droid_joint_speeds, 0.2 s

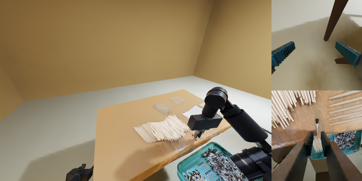R joints 162 -76 50 78 56 -126 -143, 531 -388 33, 3 1 -100, 13 -99 0, 17. L joints -100 -104 68 -36 40 -6 -13, 578 415 -419, 74 -1 -67, -2 -100 -1, 92. Torso joints 379. Base. Camera 141 -1 542, 90 0 -44, 0 -100 0

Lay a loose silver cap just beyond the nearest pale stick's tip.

[0.08, 0.07, 0.18, 0.50, 0.05, -0.22, 0.25, 0.83, 0.00, 0.00, 0.00, 0.00, 0.00, 0.00, 0.00, 0.00, 0.000, 0.000, 0.000, 0.00]
